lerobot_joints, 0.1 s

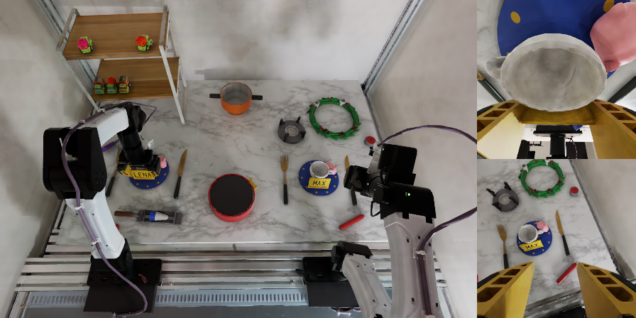R joints -10 44 48 -58 4 3, 205 -360 195, 56 -19 -81, -30 -96 2, 55. L joints 1 115 79 -69 0 2, 303 302 43, -25 0 -97, -2 -100 1, 69. Camera -109 -6 850, 50 -1 -86, -1 -100 1
{"right_j1.pos": -10.3, "right_j2.pos": 43.8, "right_j3.pos": 47.6, "right_j4.pos": -57.6, "right_j5.pos": 4.1, "right_j6.pos": 3.5, "right_grip.pos": 59, "left_j1.pos": 0.9, "left_j2.pos": 114.9, "left_j3.pos": 79.3, "left_j4.pos": -69.2, "left_j5.pos": -0.4, "left_j6.pos": 1.7, "left_grip.pos": 74}

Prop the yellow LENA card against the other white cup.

{"right_j1.pos": -12.7, "right_j2.pos": 45.8, "right_j3.pos": 50.3, "right_j4.pos": -60.9, "right_j5.pos": 0.1, "right_j6.pos": -0.6, "right_grip.pos": 60, "left_j1.pos": 1.0, "left_j2.pos": 115.8, "left_j3.pos": 79.7, "left_j4.pos": -69.8, "left_j5.pos": -1.3, "left_j6.pos": 2.2, "left_grip.pos": 67}
